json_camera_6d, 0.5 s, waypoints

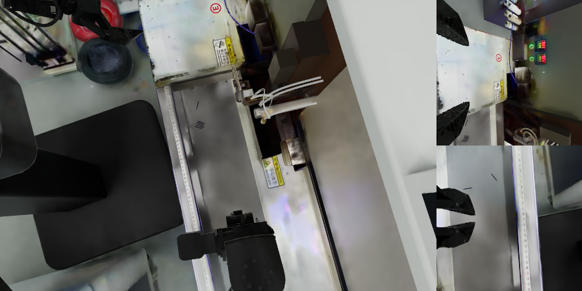R 48 203 807, 0 15 99, -16 -98 15, 14. L -169 -308 769, 81 -5 59, 18 97 -17, 95. Camera 887, 0 -16 -99
{"right": {"position": [0.048, 0.203, 0.807], "rotation": [-0.988, 0.153, -0.026, -0.155, -0.976, 0.151], "gripper": 0.014}, "left": {"position": [-0.169, -0.308, 0.769], "rotation": [0.561, -0.242, -0.792, 0.178, 0.969, -0.170], "gripper": 0.095}}

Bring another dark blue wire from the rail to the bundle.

{"right": {"position": [0.092, 0.272, 0.796], "rotation": [-0.958, 0.282, -0.047, -0.286, -0.944, 0.162], "gripper": 0.015}, "left": {"position": [-0.169, -0.308, 0.769], "rotation": [0.561, -0.242, -0.792, 0.178, 0.969, -0.170], "gripper": 0.095}}
